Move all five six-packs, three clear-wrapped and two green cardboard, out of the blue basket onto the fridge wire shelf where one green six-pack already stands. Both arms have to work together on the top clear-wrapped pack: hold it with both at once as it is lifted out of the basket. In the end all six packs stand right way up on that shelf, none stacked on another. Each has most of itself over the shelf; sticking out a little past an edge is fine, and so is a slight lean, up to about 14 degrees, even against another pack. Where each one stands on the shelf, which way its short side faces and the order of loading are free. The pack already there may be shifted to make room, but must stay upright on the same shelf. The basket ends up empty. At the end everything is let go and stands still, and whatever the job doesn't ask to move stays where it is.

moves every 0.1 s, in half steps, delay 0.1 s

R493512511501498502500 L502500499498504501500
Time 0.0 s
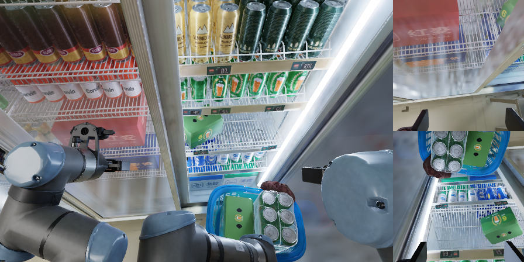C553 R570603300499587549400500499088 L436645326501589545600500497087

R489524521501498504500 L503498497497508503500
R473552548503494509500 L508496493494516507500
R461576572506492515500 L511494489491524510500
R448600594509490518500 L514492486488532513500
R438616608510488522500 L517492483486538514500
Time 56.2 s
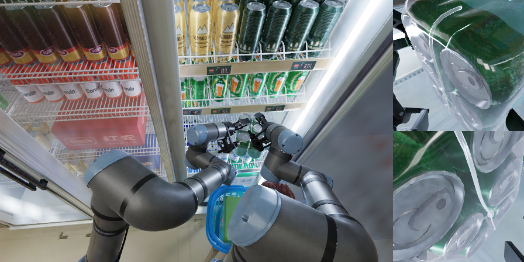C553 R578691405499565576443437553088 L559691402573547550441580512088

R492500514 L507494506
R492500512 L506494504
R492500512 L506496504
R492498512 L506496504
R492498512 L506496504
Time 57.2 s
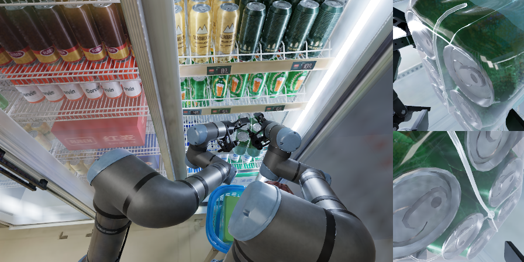C553 R579692407500565576443438553088 L559692404573546551441580512088

R493500505 L506500498
R493500505 L505500496
R493498505 L505498496
R493498505 L505498496
R493496503 L505496496
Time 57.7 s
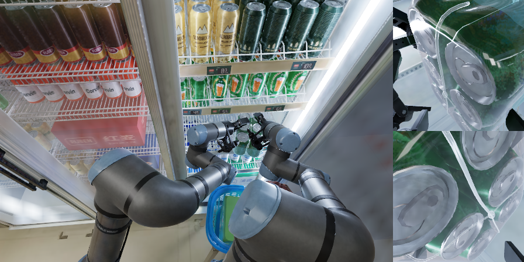C553 R579693407500565576443438553088 L559693405573546551441580512088

R493496503 L505496496
R493496503 L505496496
R493496503 L505496496
R493496503 L505496496
R493496503 L505496496
R493496503 L505496496
R493496503 L505496496
R493496503 L505496496
R493496503 L505496496
R493496503 L505496496
R493496503 L505496496
R494496502 L503496497
R496496501 L501496497
R499494498 L497494497
R504494494 L492494495
R505490485 L486490486
R507484474502498499500 L481488477
R507484472 L480488475
R506484466500498496500 L476488470503500501500
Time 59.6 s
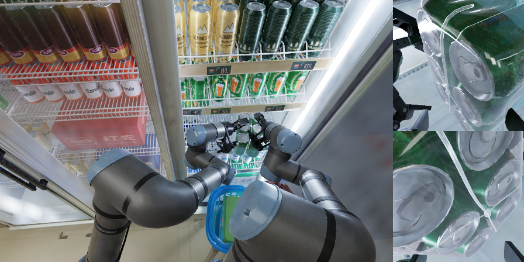C553 R579692406499564576442437552088 L558692403573545551442580512087

R504484460501498491500 L476490469
R503484456500496489500 L474490465
R502484454500496487500 L473490463503500503500
R502484452501494487500 L475490460
R501486463500496489500 L480492469
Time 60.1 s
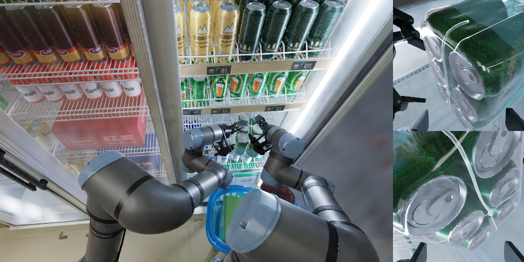C553 R579690400500564577439439551088 L555691398573545551441580513087

R501488461502496489465 L478494470502502506500
R499488462501494487465 L478494470502502506500
R497488458500494483465 L475494467502502506500
R496488455501492480490 L474496465502502506500
R495488453501492480474 L473496463502502506500
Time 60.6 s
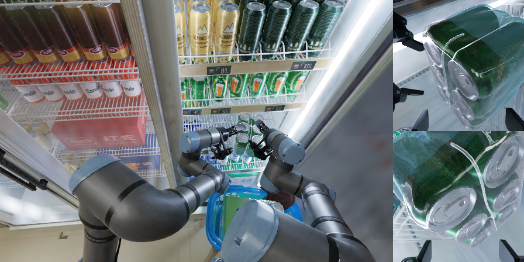C553 R578689394502564577434443549071 L551690394572546551440578514087

R496490455501492480489 L474496465502502506500
R494492455501492478500 L474496465502502506500
R492494456501492478500 L472498466503502507500
R490496455500490477500 L472498466503502507500
R489496453499490475500 L472500464503502507500
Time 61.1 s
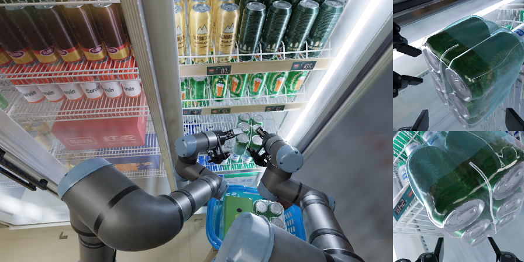C553 R577688387505564577426451546053 L548689389571548551437576516087

R488498455500490477500 L472500466502502506500
R486502456501490474500 L473500467500502506500
R484506457501490474500 L473500467500502506500
R480508458500490472500 L473500467501504508500
R480510458500490470500 L471500468501504508500
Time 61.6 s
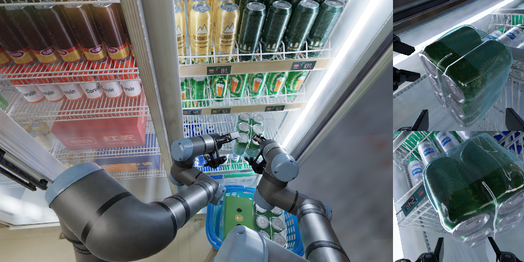C553 R575688380509563577418461542053 L544689384570550551435574517087

R483508466499490475500 L475500473500504506500
R482512468499490475500 L475500473500504506500
R483516470499490475500 L475500473500502506500
R480520469498490473500 L472500472500502506500
R478522470498490471500 L472500472500502506500
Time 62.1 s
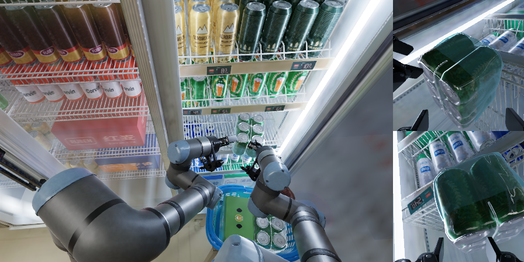C553 R572690375514561578411473537053 L540689379569552550433572519087

R482518475498492477500 L476500477500502506500
R482524479498492477500 L476500477500504506500
R482526481497492475500 L475502477498504507500
R480532482497490474500 L474502476498504507500
R479534482496490472500 L471502473498504507500
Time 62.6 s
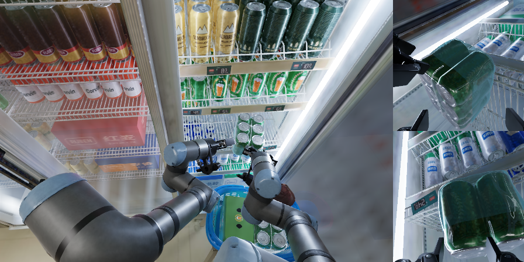C553 R569694371518560578407485533053 L537689376568554549431569520087

R484528485497492475500 L476502477500504504500
R483530489497492475500 L475502477498504505500
R482532492497492475500 L475502477498504507500
R483534494497492475500 L474502476498504507500
R482534496495492476500 L474502476498504507500
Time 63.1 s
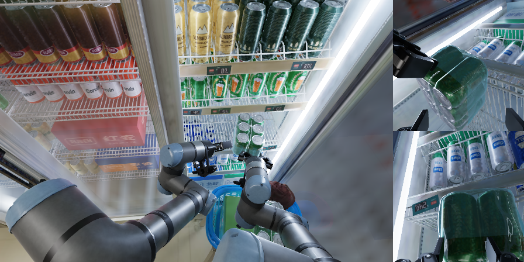C553 R566699369522559578404498529053 L534690372568557547429567521087

R483534496496494478500 L475502477498504507500
R487526499497496482500 L480502482
R489524500498496484500 L481502484
R491522503497496486500 L481502484500504504500
R491522505497496486500 L481502484
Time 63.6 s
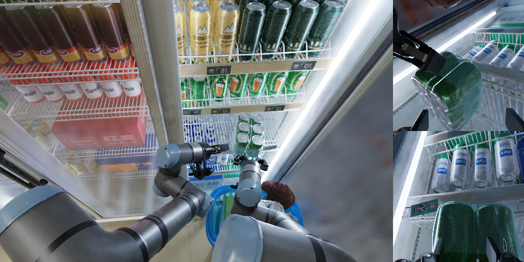C553 R563703369526557578404508526053 L531690369567559545427565522087

R491522505497496486500 L481502484500504504500
R492520507498496488500 L482502485
R494516507498496488500 L482502485498504505500
R494514507498496490500 L484502487
R496512506498498490500 L485502488
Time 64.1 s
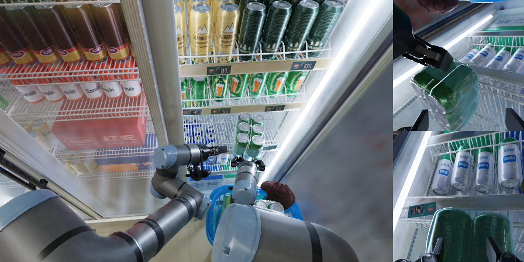C553 R562707369528557577404515524053 L528690367566561544427564523087

R496512506498498490500 L485502488
R496510506499498492500 L488500490499502503500
R496510506499498492500 L488500492
R498506505500498494500 L491500493
R498506505 L491500493
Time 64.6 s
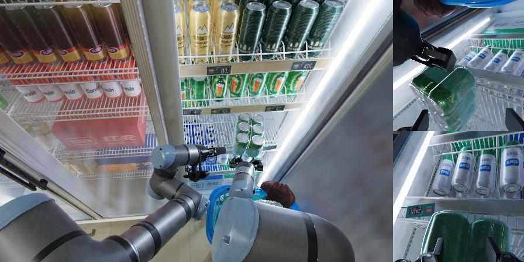C553 R561709370530556577405520523053 L527690366566562543426563523087

R500504504 L491502493499502503500
R500504506500500496500 L491502493
R500504506 L491502493
R500504506500498494500 L491502493
R498506507 L492500495
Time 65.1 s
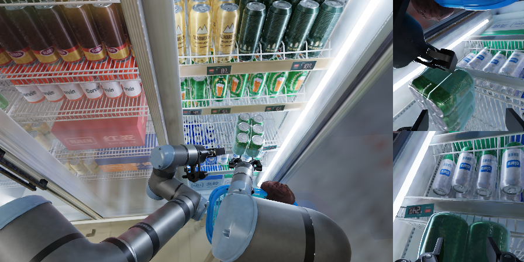C553 R560710370531556577405522522053 L526690365566563542425562523087

R498506507 L492500495499502503500
R498506507499498496500 L492500495
R498506507499500496500 L491500493
R500504504499500496500 L491500493
R500504504500500496500 L491500493
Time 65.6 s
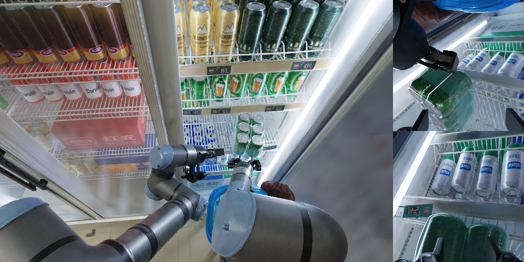C553 R560711371531556577405524521053 L525690364565563541425562524087

R500502504 L492502495
R500502504 L494502496
R501500504 L495502498
L496500500
hold
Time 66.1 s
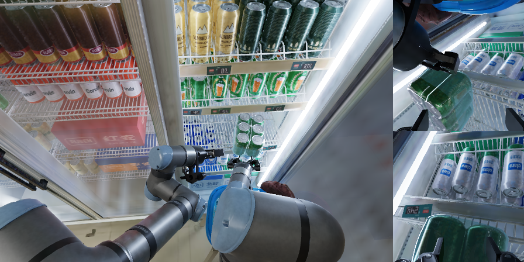C553 R560712371532555577405525521053 L524691363565564541425562524087

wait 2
R505498507499500498500 L491502493499502503500
R507500512 L485502488498504505500
R509500524 L475504479497508510500
R510502533 L469504473495510510500
R511500536 L468504471495510510500
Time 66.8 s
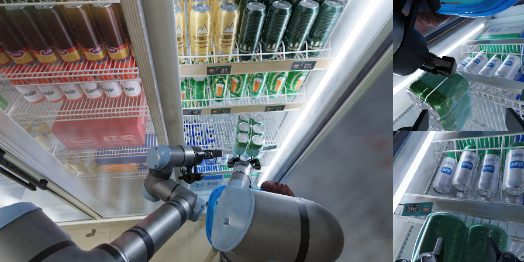C553 R560711373532555577406526521053 L522691362565565540424560525087

R510500537 L469504473495510510500
R509500535 L472504476496508508500
R508500533 L475504477496508508500
R509500535 L478504481496508508500
R509500535498502501500 L480502480496508508500
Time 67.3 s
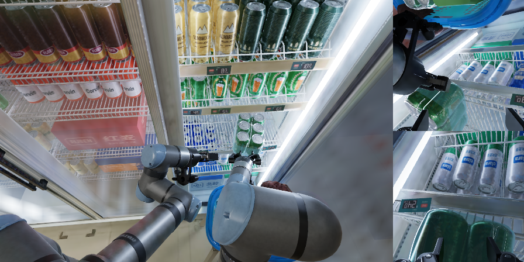C553 R562711378532555577406526521053 L518691358563569535423557527087

R511498541 L480502482498508507500
R512498543498506501500 L482502481498508507500
R511496547498506501500 L482502481498508505500
R510496550500508500500 L482502479496508506500
R512496555500506500500 L482502479496508506500
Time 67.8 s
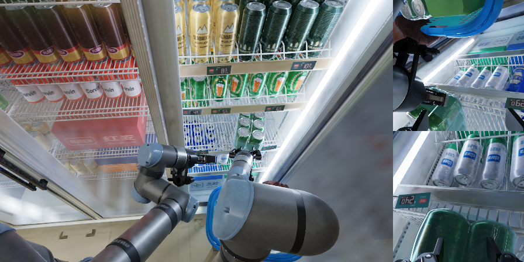C553 R563711384534555576406526522053 L514692355562572531422555530087

R513496559500506500500 L483504478496510508500
R517498564 L483504477496510508500
R519498568500506500500 L485502476496510508500
R521500569 L486502475496512508500
R522500571 L488502474496512508500
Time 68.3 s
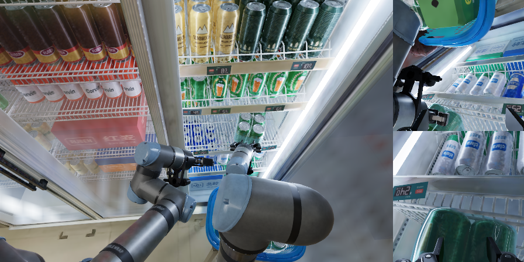C553 R566710393536555575407526525053 L512692352561575527421552532087

R525500572 L489502476496512508500
R525500572 L492500478496512508500
R527498573 L494500479496510508500
R527498573 L494500479496510508500
R529500572498498501500 L497500480496510508500
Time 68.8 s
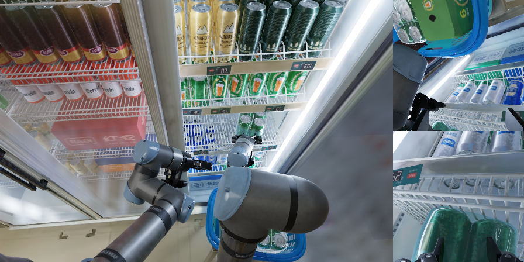C553 R569710404537555575407526527053 L510693348559578522421550536087

R529500572 L499500479496512508500
R529500572498496501500 L501500478498512507500
R531500572500494500500 L502500478498512507500
R531500572501494502500 L502500478498512505500
R531500572501492502500 L504500477496512506500
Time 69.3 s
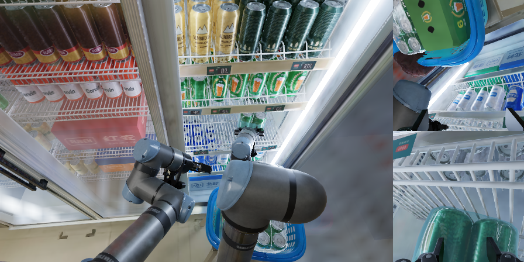C553 R573710415536555575407527525053 L509693345557580517421548540087

R531500572501492502500 L504500477496514506500
R531500572500490500500 L504500477496514506500
R531498572500490500500 L506500476496514508500
R531500572500488500500 L506500476496514508500
R530500570500488500500 L507500478496514506500
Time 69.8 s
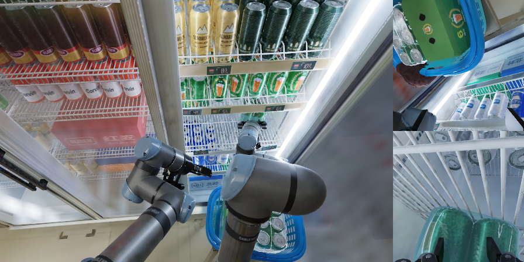C553 R578710426532555577406526521053 L509693341555582512423546544087

R530500570500488500500 L507500478496514506500
R530500568500488500500 L507500478496514506500
R526500565498488501500 L509500478496514506500
R522500554498490501500 L510500475496516506500
R516500543498492501500 L511500472494516507500
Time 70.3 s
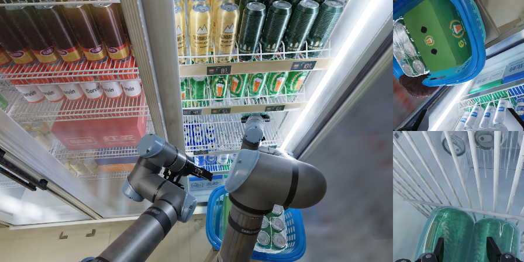C553 R582710436528555579405526515053 L510694338553584506424544548087

R510500528 L510500475496516506500
R506500517 L509500478496514506500
R503502509 L507500485497510503500
R502502506 L507498491499506503500
L505498496
